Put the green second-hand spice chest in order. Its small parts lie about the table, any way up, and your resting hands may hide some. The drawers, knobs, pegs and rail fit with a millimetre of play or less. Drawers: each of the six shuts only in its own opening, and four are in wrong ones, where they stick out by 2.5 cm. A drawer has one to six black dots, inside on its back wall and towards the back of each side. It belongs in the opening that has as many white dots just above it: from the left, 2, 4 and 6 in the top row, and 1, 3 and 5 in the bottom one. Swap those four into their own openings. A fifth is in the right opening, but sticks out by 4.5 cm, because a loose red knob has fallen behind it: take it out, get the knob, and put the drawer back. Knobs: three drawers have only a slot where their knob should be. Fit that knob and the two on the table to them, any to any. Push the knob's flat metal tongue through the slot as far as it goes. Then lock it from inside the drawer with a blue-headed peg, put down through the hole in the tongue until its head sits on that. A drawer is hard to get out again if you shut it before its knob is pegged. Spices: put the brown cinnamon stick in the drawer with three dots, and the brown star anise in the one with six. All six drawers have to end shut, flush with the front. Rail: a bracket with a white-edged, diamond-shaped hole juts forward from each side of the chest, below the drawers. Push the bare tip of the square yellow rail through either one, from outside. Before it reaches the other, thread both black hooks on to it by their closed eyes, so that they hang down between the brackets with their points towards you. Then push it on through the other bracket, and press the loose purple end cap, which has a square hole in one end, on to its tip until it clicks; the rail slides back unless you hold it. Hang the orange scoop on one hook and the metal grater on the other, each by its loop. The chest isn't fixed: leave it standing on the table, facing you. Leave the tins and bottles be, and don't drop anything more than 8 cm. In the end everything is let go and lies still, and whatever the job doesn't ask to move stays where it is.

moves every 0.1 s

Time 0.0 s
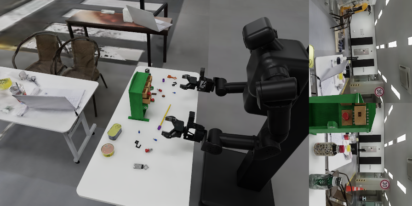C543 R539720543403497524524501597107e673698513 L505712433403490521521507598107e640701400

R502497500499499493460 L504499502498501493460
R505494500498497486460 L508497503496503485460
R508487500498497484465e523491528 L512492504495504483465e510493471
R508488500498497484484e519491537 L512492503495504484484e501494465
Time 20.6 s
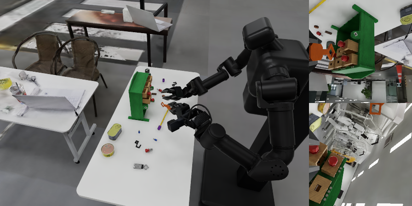C543 R511710493409478464477454586032e633695544 L520692448445534576480406527025e620686358

R494504493489512489500
R494504492489511489500
R494503492489511490500
R493503493489512490500
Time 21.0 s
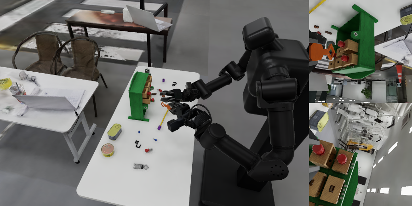C543 R507713491401491485489472595032e636698536 L520692448445534576480406527025e620686358

R493503492489512490500
R493503492489512490500e494503484
R493503492489512490500e490501486
R493501491491510491500
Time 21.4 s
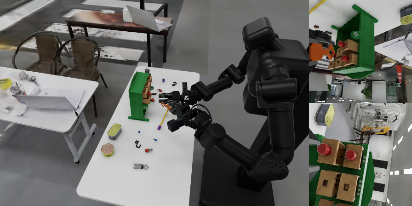C543 R505716489400506504503487599032e635700529 L520692448445534576480406527025e620686358

R493499491492508493500
R494500495493507494500
R495501496493507494500e486497496
R495501496493508493500e483496498
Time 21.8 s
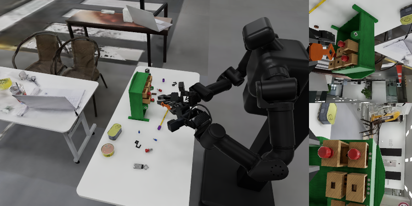C543 R503717488402517514514497599032e631700524 L520692448445534576480406527025e620686358

R493499494495507494500
R495499496496504497500
R498499497e495499500
Re497499504
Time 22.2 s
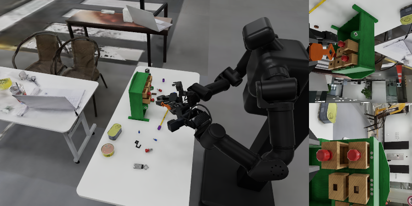C543 R501717486404521518519500598032e628699522 L520692448445534576480406527025e620686358

hold
hold
hold
R492501502
R485501503
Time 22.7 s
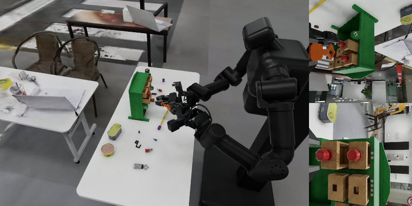C543 R500717487404522518518500598032e626699523 L520692448445534576480406527025e620686358

R485499503
R487498502e481492510
R489499502e480491513
R491496503
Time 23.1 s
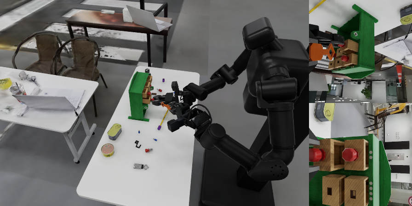C543 R495717487404522518519500598032e620696525 L520692448445534576480406527025e620686358

R494497501
R495500501
R496500500500500500495e491495506
R498499499500500500495e492495507
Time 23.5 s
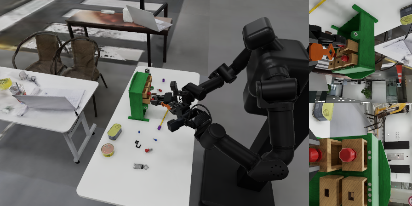C543 R494717488404522518519500598030e618695526 L520692448445534576480406527025e620686358

R499498500502500501495
R500499500501500500495
R500500500500500500495
R500499500500500500495
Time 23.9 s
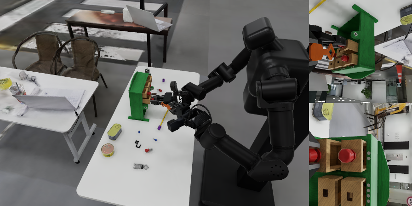C543 R493717488404521518519499598024e617695527 L520692448445534576480406527025e620686358

R500499500500500500495
R500500500500500500495
R500500500500500500495
R500500500500500500495
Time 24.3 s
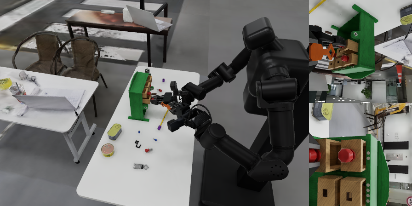C543 R493717488404521518519499598020e617694527 L520692448445534576480406527025e620686358

R500500500500500500495
R500500500500500500495
R503499500500500500509
R505497499
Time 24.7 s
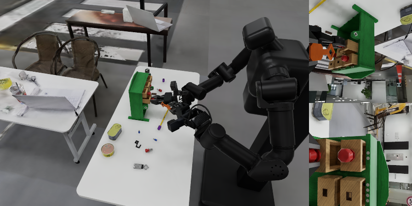C543 R494716488404521518519499598020e617694527 L520692448445534576480406527025e620686358

R505498499
R505500499e497497509
R506501499e496496510
R503499499
